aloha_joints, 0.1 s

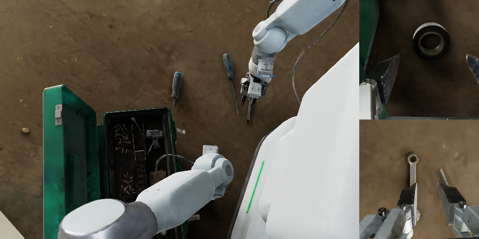R joints -59 20 -39 90 -7 9 -28, 125 -308 51, -8 40 -91, 98 21 1, 27. L joints -5 -82 113 -100 -111 31 -40, 164 53 72, -4 8 -100, -95 -32 2, 76. Camera 218 146 1100, 11 -28 -95, -93 -37 0
[-0.095, -1.438, 1.969, -1.748, -1.930, 0.548, -0.707, 0.74, -1.027, 0.351, -0.680, 1.565, -0.123, 0.165, -0.487, 0.27]

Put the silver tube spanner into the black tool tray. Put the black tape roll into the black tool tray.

[-0.077, -1.436, 1.964, -1.728, -1.920, 0.551, -0.700, 0.76, -1.039, 0.349, -0.686, 1.545, -0.129, 0.183, -0.470, 0.26]
